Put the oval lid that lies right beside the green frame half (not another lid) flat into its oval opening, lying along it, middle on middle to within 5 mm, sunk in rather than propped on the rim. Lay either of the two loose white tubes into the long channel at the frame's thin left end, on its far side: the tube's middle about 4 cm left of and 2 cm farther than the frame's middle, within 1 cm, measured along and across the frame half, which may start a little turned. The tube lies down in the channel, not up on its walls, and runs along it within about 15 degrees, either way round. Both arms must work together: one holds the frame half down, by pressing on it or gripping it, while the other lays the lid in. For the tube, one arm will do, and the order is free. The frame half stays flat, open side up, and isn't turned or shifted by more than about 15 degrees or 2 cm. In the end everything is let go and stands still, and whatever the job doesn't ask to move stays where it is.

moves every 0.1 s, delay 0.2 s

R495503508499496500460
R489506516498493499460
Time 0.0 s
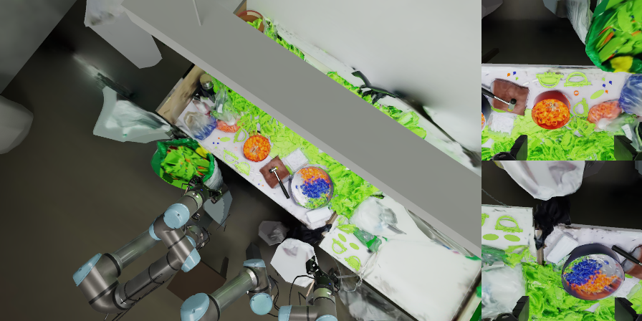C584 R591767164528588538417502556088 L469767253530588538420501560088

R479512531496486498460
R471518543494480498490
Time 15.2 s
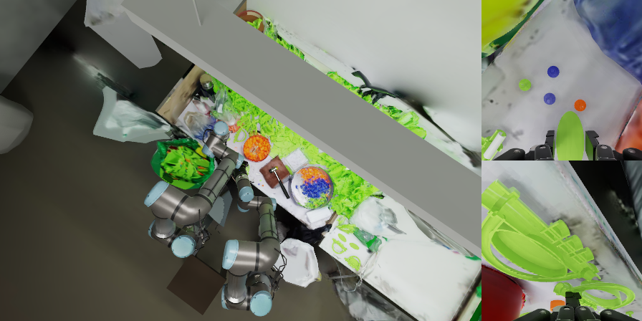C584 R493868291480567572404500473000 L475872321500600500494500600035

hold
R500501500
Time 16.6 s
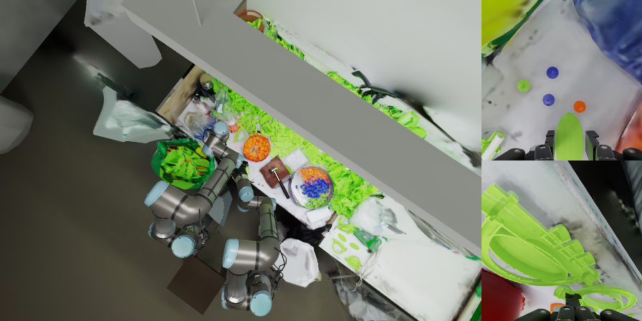C584 R493869291480567572404500473000 L475873321500600500493500600035

hold
L500500499500500500491
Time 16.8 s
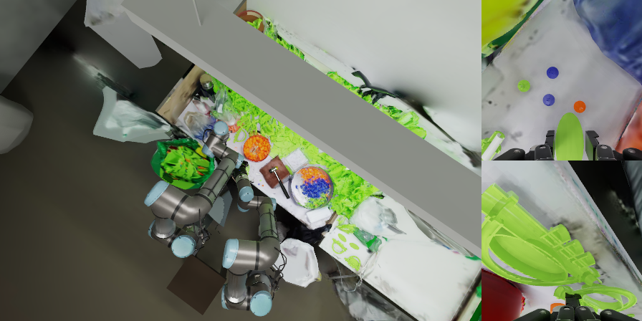C584 R493869291480567572404500473000 L475872321500600500493500600029

L500500499500500500491
L500500499500500500491
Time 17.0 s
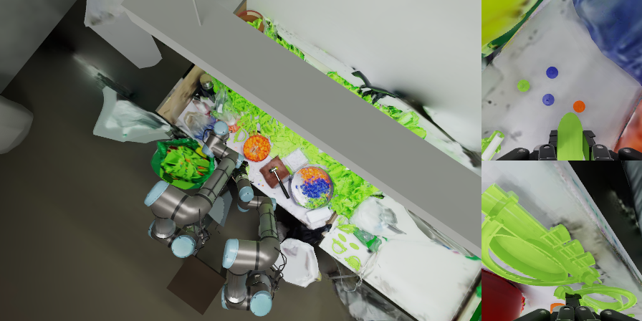C584 R493869291480567572404500473000 L475872321500600500493500600029

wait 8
L501492498
L501484496
L502477488500507500490
L502473480500514500490
L504475468500524500490
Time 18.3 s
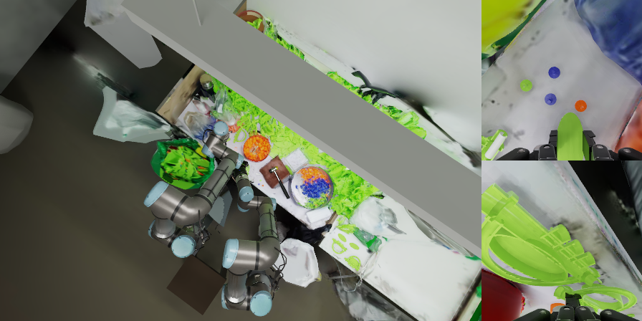C584 R493869291480567572404500473000 L475870320500600500494500600029

L505479459500531500490
R500501500 L507486453500536500490
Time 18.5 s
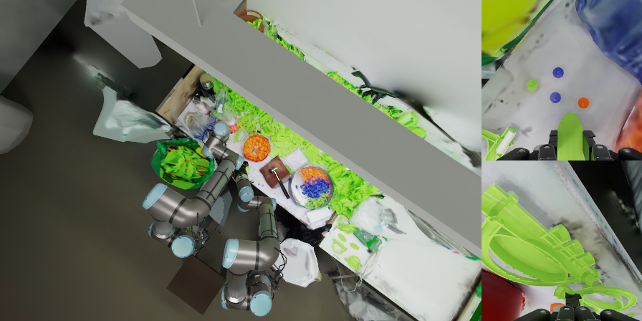C584 R493869291480567572404500473000 L475867317500600500500500600029

L508492449500539500490
L509498451500538500490
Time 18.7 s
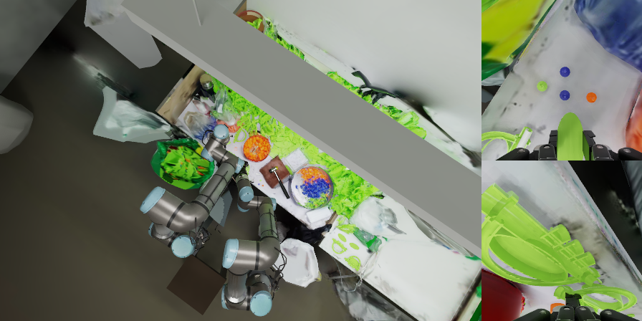C584 R493869291480567572404500473000 L476865312500600500514500599029

L509502453500536500490
L510506460500529500490
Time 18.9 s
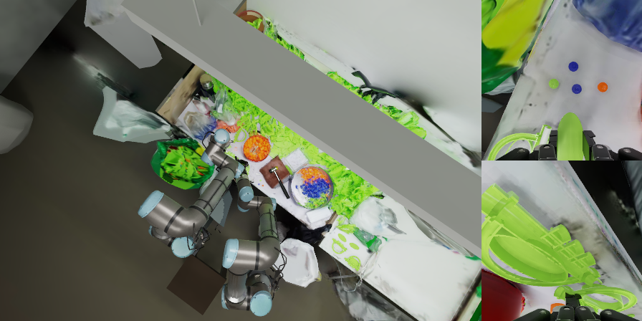C584 R493869291480567572404500473000 L477864306500600500530500595029

L510508465500522500490
L508508474500514500490
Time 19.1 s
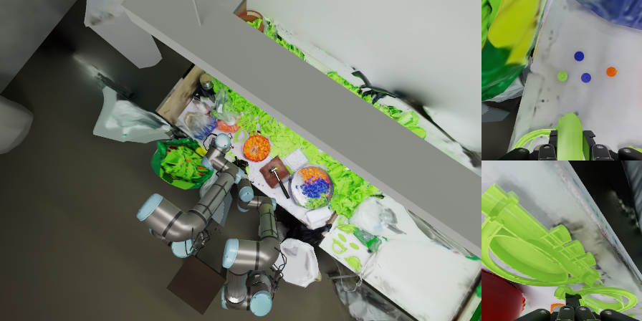C584 R493869291480567572404500473000 L478864300500600500544500590029

L507508481500508500490
L505505488500504500490
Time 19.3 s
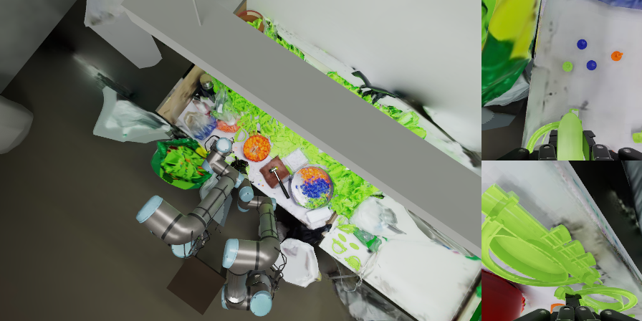C584 R493869291480567572404500473000 L479866296500600500551500586029

L503503493
L502501497
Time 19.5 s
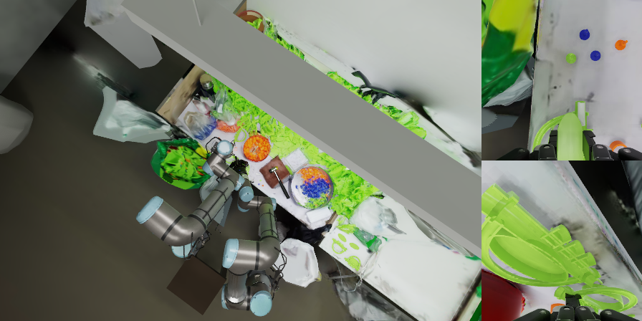C584 R493869291480567572404500473000 L480866294500600500554500584029

hold
hold
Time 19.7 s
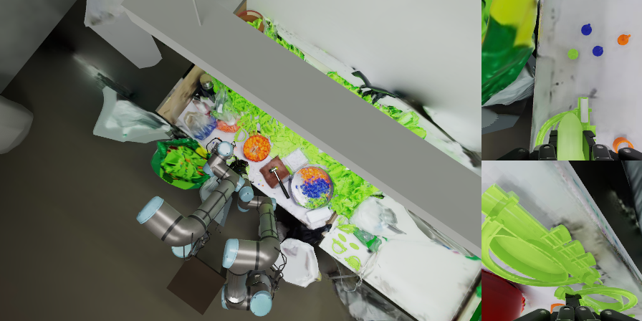C584 R493869291480567572404500473000 L480867293500600500554500584029

hold
hold
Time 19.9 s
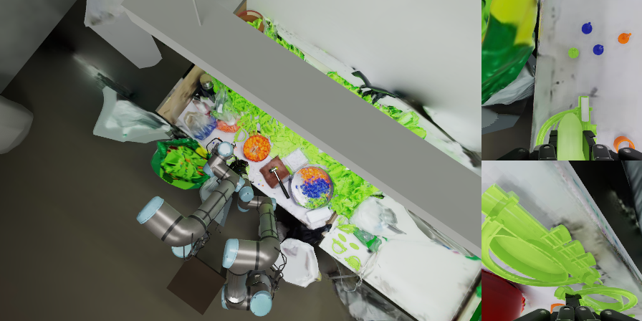C584 R493869291480567572404500473000 L481867293500600500554500584029

L501502498
L502504497500499500490
L503506495
L503508494
L503508495
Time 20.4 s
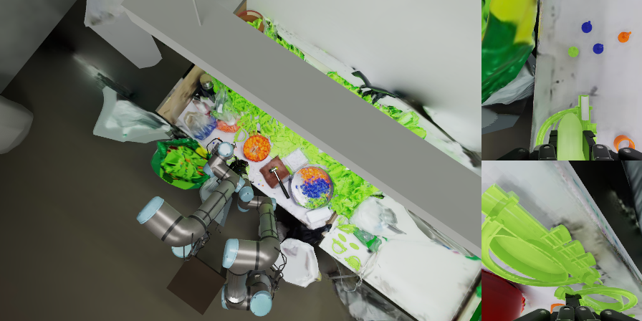C584 R493869291480567572404500473000 L481867293500600500554500584029

L502508495
L502507496
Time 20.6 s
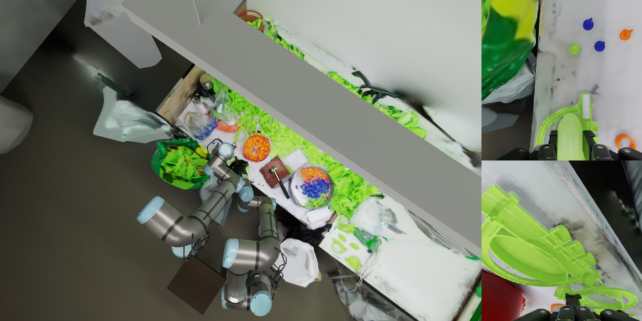C584 R493869291480567572404500473000 L481868292500600500554500584029

L501505497
L501504498
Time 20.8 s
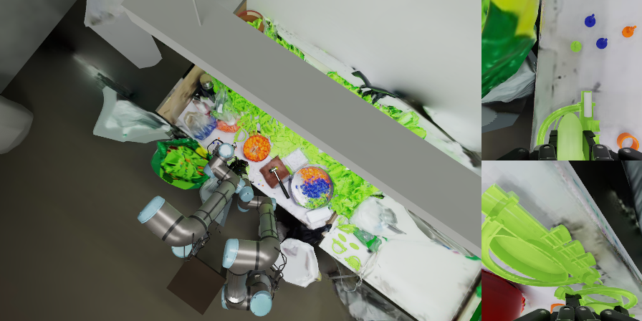C584 R493869291480567572404500473000 L482869292500600500554500584029

L500503499
L500502500
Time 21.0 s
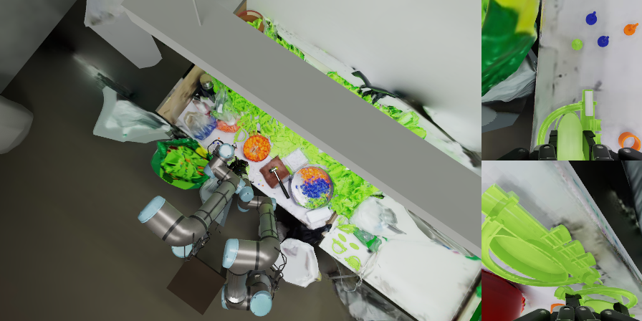C584 R493869291480567572404500473000 L482869291500600500554500584029

hold
hold
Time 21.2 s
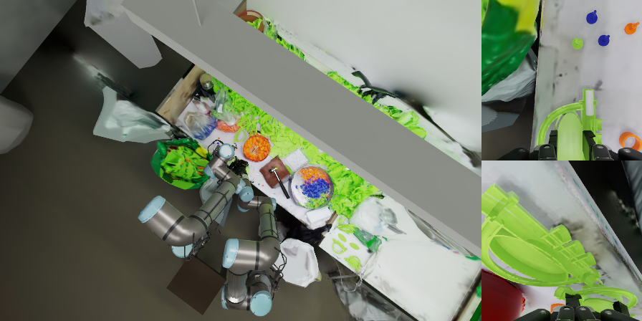C584 R493869291480567572404500473000 L482869291500600500554500584029

hold
hold
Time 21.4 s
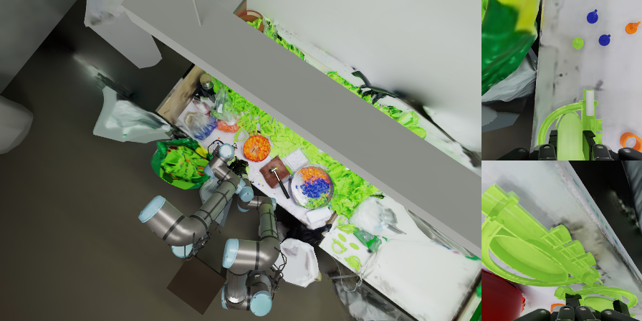C584 R493869291480567572404500473000 L482870291500600500553500584029

hold
hold
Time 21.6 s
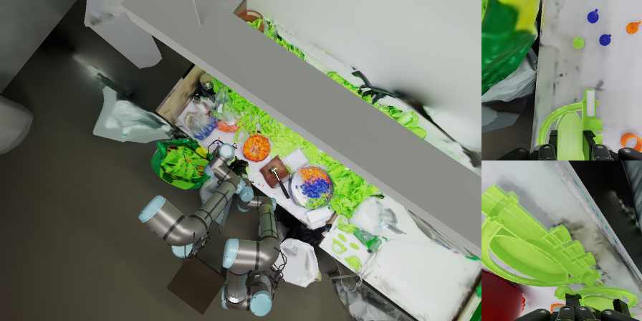C584 R493869291480567572404500473000 L482870291500600500553500585029

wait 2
L500500500500499500514
L500500500500499500508
L500500500500499500508
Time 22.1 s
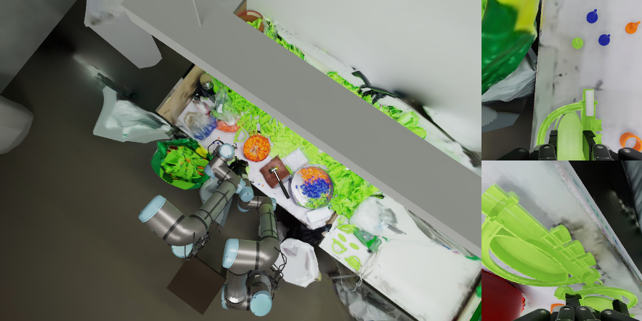C584 R493869291480567572404500473000 L482870291500600500553500585029

L500500500500500500508
hold
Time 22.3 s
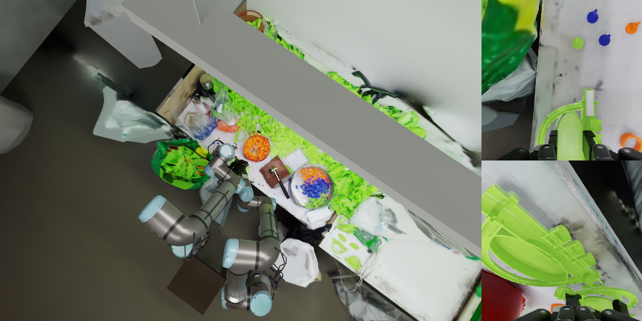C584 R493869291480567572404500473000 L482870291500600500553500585034

hold
hold
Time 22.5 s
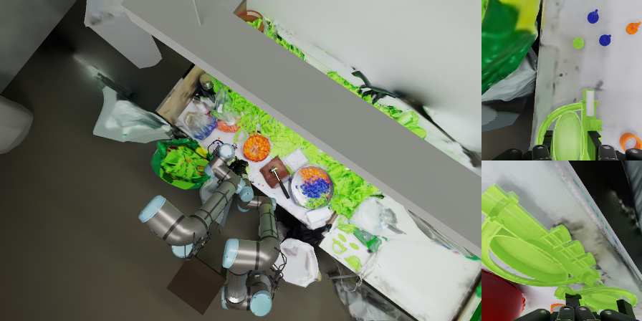C584 R493869291480567572404500473000 L482870291500600500553500585037

hold
R500493499 L499491500
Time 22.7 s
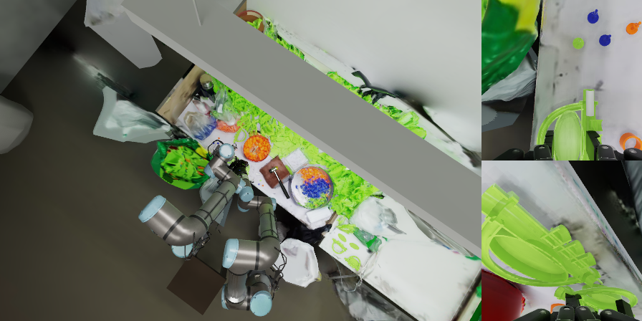C584 R493869291480567572404500473000 L482870291500600500553501585037

R500485499 L499482500
R500473493 L498465501
R501461488 L497451502
R502462482 L495449503
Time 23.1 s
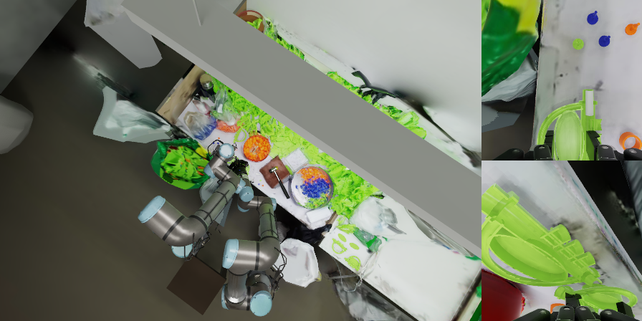C584 R493868291480567571404500473000 L482867291500600499553501585037

R502466478 L494451504
R502475479 L494461503
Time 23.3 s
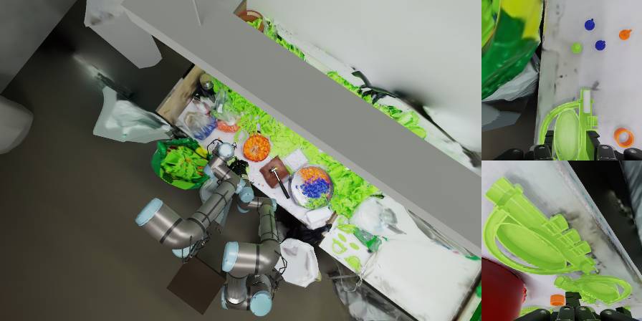C584 R493865290480567571404500473000 L482863291500600499553501585037

R502482482 L495470503
R501488488 L497481502
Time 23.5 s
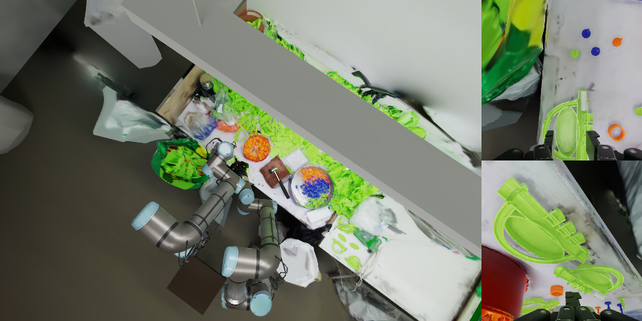C584 R494860287480567571404500473000 L481856292500600500553501585037

R501493493 L498488501
R500495496 L499494501
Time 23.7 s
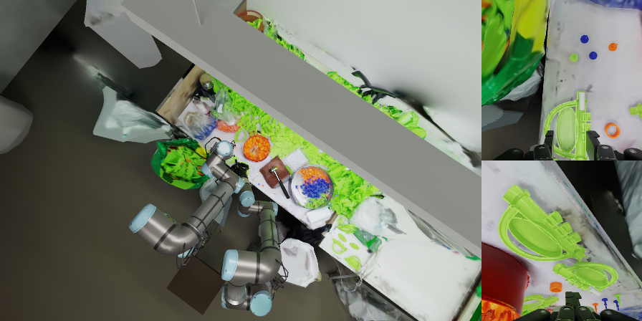C584 R494858285480567571404500473000 L480852292500600499553501585037

R500496498 L499496500
R500497499 L500498500
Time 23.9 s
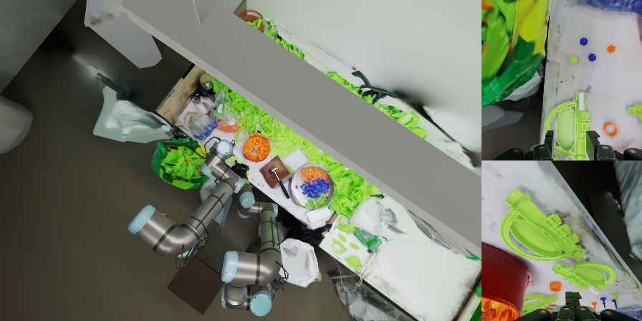C584 R494858284480567571404500473000 L480851292500600499553501585037

R500497500
R500497500
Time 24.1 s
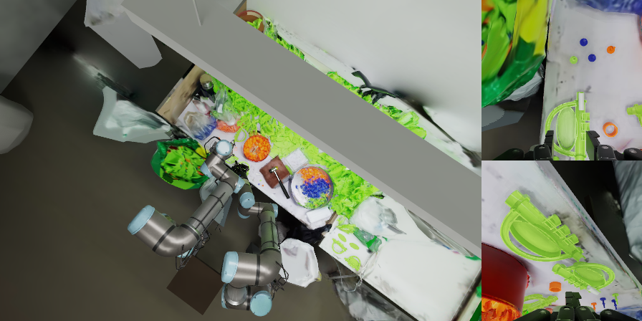C584 R494858284480567571404500473000 L480851292500600499553501585037

R500498501
hold
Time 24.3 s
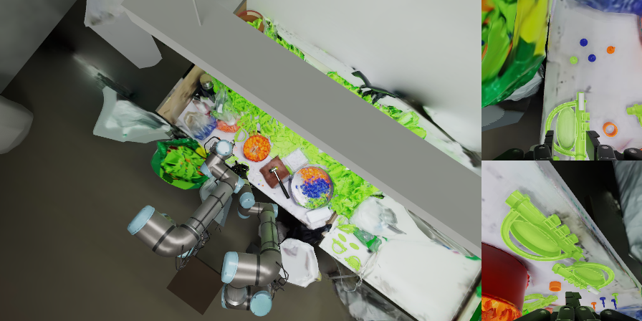C584 R494857284480567571404500473000 L480851292500600500553501585037

hold
hold
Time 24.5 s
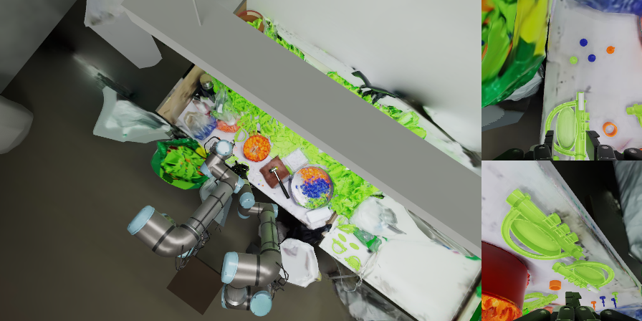C584 R494857284480567572404500473000 L480851292500600500553500585037

hold
hold
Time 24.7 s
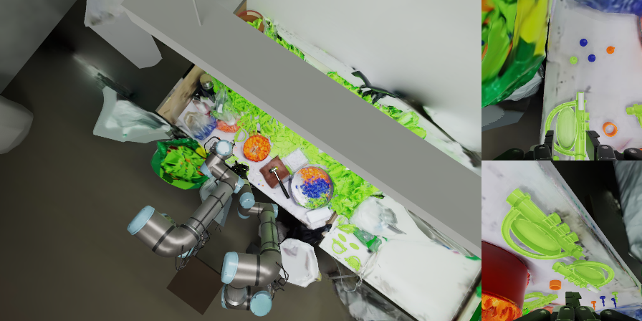C584 R494857284480567572404500473000 L480851292500600500553500585037

hold
hold
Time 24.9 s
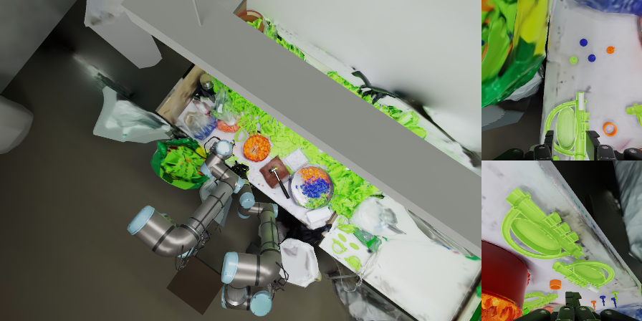C584 R494857284480567572404500473000 L480851292500600500553500585037

hold
hold
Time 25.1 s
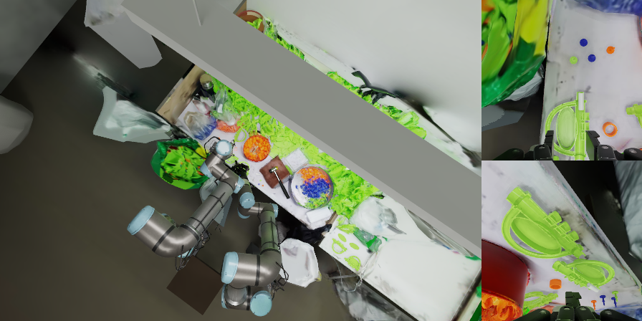C584 R494857284480567572404500473000 L480851292500600500553500585037

hold
hold
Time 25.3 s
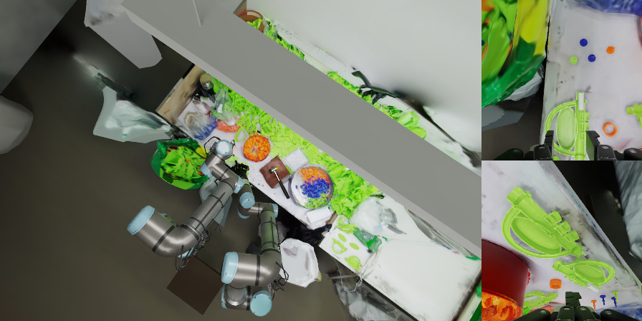C584 R494857284480567572404500473000 L480851292500600500553500585037

hold
hold
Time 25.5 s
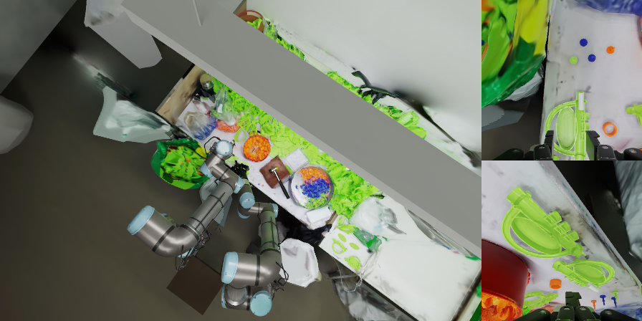C584 R494857284480567572404500473000 L480851292500600500553500585037

hold
hold
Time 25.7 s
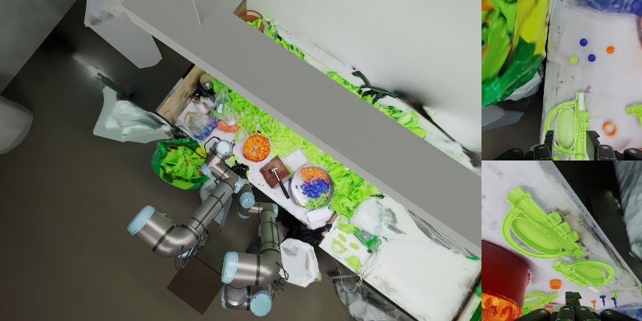C584 R494857284480567572404500473000 L480851292500600500553500585037

done
